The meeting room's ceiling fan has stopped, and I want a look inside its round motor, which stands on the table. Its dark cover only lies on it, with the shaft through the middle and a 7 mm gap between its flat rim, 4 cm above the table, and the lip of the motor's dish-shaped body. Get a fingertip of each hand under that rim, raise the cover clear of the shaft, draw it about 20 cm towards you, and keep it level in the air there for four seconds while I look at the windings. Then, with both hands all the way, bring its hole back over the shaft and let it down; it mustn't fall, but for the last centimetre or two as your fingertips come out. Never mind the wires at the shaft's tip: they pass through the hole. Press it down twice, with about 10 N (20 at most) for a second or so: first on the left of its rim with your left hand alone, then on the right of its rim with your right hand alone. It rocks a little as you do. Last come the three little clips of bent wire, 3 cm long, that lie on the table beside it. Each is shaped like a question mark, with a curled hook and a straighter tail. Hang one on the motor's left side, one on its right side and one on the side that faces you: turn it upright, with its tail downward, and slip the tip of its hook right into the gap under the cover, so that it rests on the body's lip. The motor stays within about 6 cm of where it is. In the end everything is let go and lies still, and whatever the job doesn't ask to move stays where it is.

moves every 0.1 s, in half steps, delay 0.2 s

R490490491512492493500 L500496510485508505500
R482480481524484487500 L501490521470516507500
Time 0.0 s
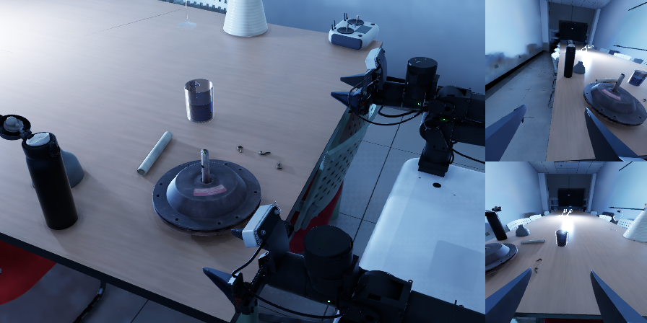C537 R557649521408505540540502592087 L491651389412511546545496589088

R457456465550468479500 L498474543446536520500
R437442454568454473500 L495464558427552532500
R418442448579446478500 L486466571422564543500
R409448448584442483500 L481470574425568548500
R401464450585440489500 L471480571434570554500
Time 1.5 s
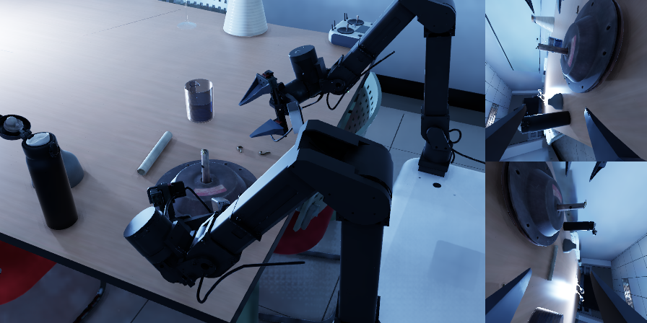C537 R500659495418525449476403492087 L468660421484528595513596474088

R496500491508490510500 L503498503506510512500
R499492496503496505500 L506492501503506505500
R501494496 L506496501
R501496496 L506496501
R501498496 L506496499
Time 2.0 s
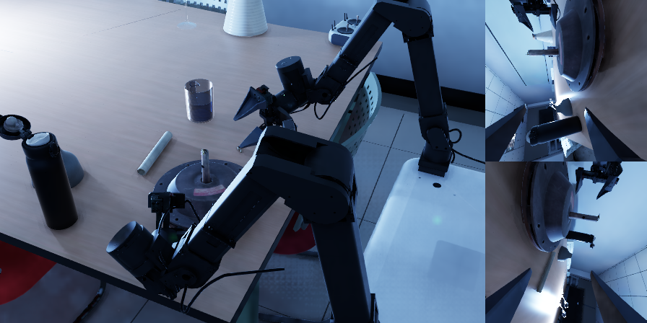C537 R497663492422523442488403478087 L466663422490524597494597476088

L504498499
hold
hold
hold
R488510481 L506512520
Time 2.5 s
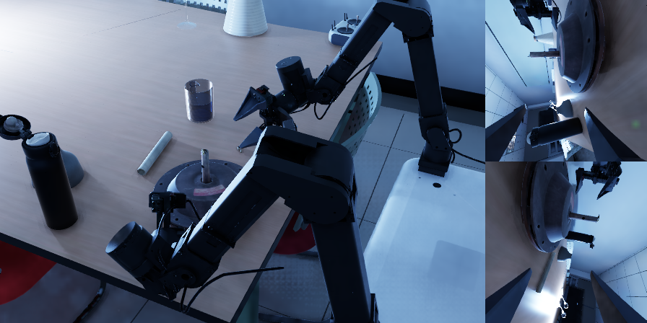C537 R497663492422523441488403478087 L467662422492523597494597477088

R474522463 L511526540
R470528462 L512532544
R473524473 L506526534
R481514485 L499516522
R485508492 L497512514
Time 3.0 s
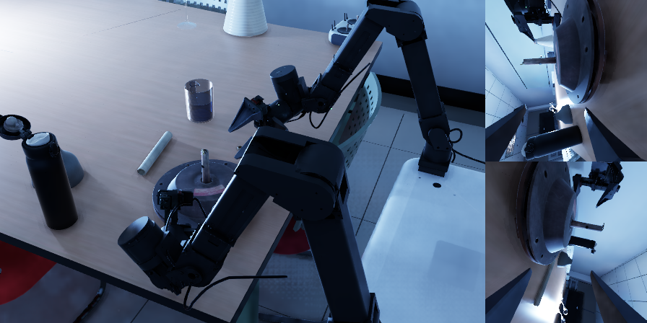C537 R494667484424524440488403477087 L469666428494522597493597477088

R492504498 L497508505
R495504503 L498506501
R495504505 L498506501
R497504505 L498506501
R497504505 L498506500
